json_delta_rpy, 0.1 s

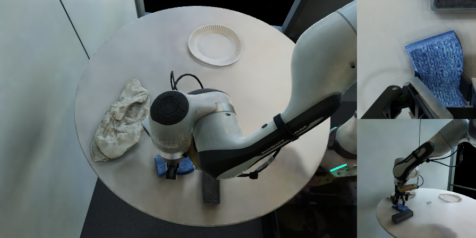R 585 145 13, 0 0 -100, -1 100 0, 53. Camera 551 349 717, 4 -45 -89, -100 -9 0

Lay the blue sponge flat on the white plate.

{"arm": {"position": {"x": -0.6, "y": -5.2, "z": 13.9}, "rotation": {"roll": 0.0, "pitch": 0.0, "yaw": 0.3}, "grip": 0.15}}
